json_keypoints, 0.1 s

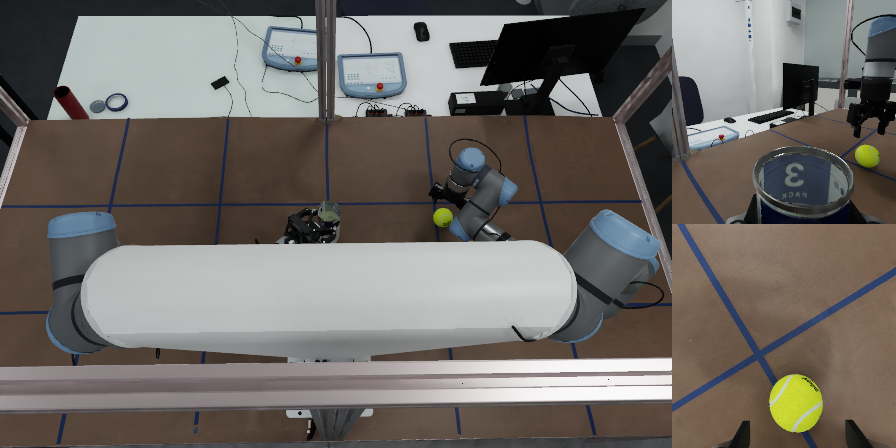R 526 -423 101, 0 -1 -100, -51 -86 1, 87. L 467 -14 172, 68 -70 -23, -72 -70 0, 73. Camera -243 4 1575, 44 -2 -90, -3 -100 1
{"right": {"points": [525.5, -421.9, 221.2, 553.0, -377.0, 100.8, 498.0, -468.7, 101.6]}, "left": {"points": [385.5, 70.0, 199.7, 433.7, -46.1, 172.1, 500.3, 18.7, 172.1]}}

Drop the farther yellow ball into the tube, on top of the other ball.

{"right": {"points": [525.6, -421.1, 215.8, 553.4, -375.9, 95.5, 498.0, -468.2, 96.1]}, "left": {"points": [385.5, 69.9, 199.8, 447.9, -32.3, 172.1, 486.1, 5.0, 172.1]}}
